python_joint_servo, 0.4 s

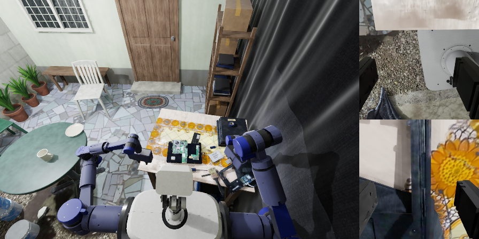R joints 50 111 -85 -101 20 -32 62, 402 -352 87, 0 0 -100, 87 49 -1, 46. L joints 3 67 -23 -115 -91 111 -82, 357 244 141, 0 0 -100, -16 -99 0, 47. Camera -108 -26 1096, 67 4 -74, 5 -100 0
right.servo_j([0.872, 1.941, -1.479, -1.769, 0.348, -0.554, 1.090])
right.gripper.move(0.046)
left.servo_j([0.046, 1.173, -0.404, -2.013, -1.590, 1.942, -1.428])
left.gripper.move(0.047)

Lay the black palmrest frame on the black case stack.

right.servo_j([0.730, 1.929, -1.501, -1.738, 0.337, -0.454, 1.086])
right.gripper.move(0.044)
left.gripper.move(0.046)
